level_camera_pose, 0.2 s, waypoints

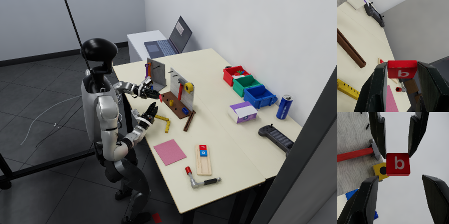R -64 791 997, 49 -46 74, -17 -88 -44, 46. L -48 764 1048, 93 2 -36, -16 -88 -44, 31. Camera 913, 0 64 77, 100 0 0
R484698499549454574483412456046 L488691512593502464484412456031

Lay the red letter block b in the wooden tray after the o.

R488695503549453574484412455046 L488691512593502464485412456000
